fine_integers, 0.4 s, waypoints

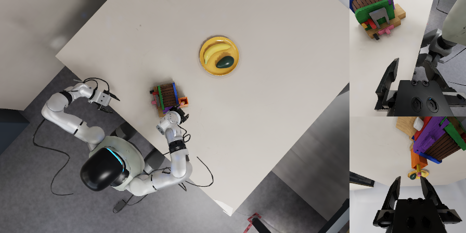R 345 -40 166, 51 -2 -86, 6 100 1, 47. L 132 206 86, 23 -73 -64, -95 -30 1, 60. Camera 266 -65 1327, 3 3 -100, 71 -70 0
34452,-4014,16563,790,26064,-109,4743,13237,20571,8557,19873,-14498,9243,6000

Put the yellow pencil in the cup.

33346,-4806,16626,776,26057,-150,6030,13254,20583,8561,19864,-14520,9253,5981
